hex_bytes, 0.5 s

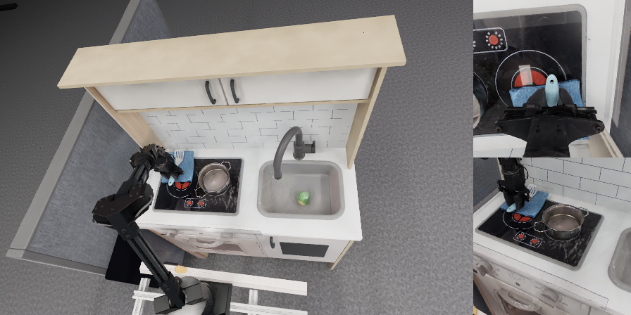R -359 739 387, -1 100 1, -98 -1 19, 19. Camera 764, -17 85 50, 98 19 0

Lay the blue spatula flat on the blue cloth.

8008008008027D9815000
